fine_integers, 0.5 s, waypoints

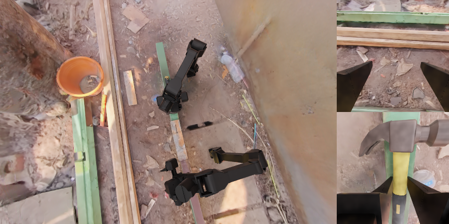R 208 -93 125, -2 -2 -100, 100 -6 -2, 20. L 355 317 280, 76 1 -64, 1 -100 -1, 86. Camera 285 110 957, -4 -17 -98, -97 25 0
20790,-9341,12546,22795,21565,-400,1996,35479,31692,27992,-28367,-88,-13199,8600

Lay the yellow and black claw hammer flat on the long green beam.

20846,-9404,12701,22790,21560,-365,5988,35479,31696,27996,-28357,-101,-13206,8600
